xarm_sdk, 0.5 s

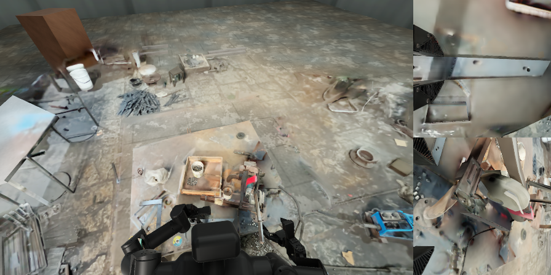R 268 -340 234, 79 19 -58, 24 -97 1, 108. L 344 51 16, 0 -37 -93, -100 1 -1, 37. Camera -62 7 1299, 68 0 -73, -3 -100 -3
right.set_servo_cartesian([267.6, -340.1, 234.2, 178.8, -54.4, 15.1])
right.set_gripper_position(850)
left.set_servo_cartesian([343.6, 51.2, 16.5, -179.7, -21.9, -90.6])
left.set_gripper_position(289)

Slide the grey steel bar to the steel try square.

left.set_servo_cartesian([354.4, 107.0, 19.8, -180.0, -22.0, -82.0])
left.set_gripper_position(0)
